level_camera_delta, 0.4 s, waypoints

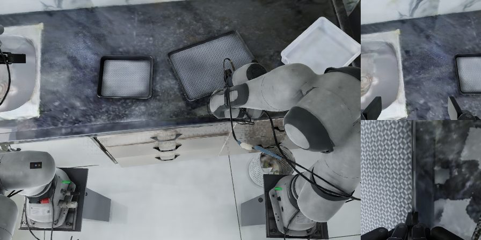R 209 1256 567, -11 95 30, 35 32 -88, 4. L -525 920 513, 3 87 49, 100 0 -5, 89. Camera 1326, 1 95 32, 100 -1 0

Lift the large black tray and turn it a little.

R491521476502530502496 L500500500500500500501
